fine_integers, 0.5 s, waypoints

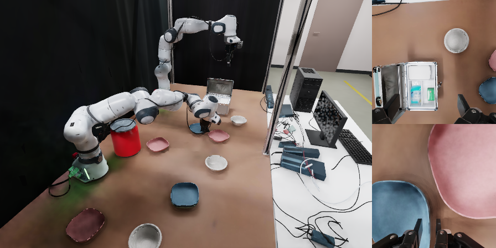R 507 83 35, -22 28 -94, 57 -74 -35, 24. L 620 462 466, 8 3 -100, -4 -100 -3, 87. Camera 782 -1179 875, -27 82 -51, 95 31 0
50720,8258,3501,-26458,-9058,1726,2386,61962,46193,46602,-31110,684,-1313,8693

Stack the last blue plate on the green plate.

50796,8229,3483,-26482,-9074,1700,0,61962,46195,46602,-31110,683,-1314,8688
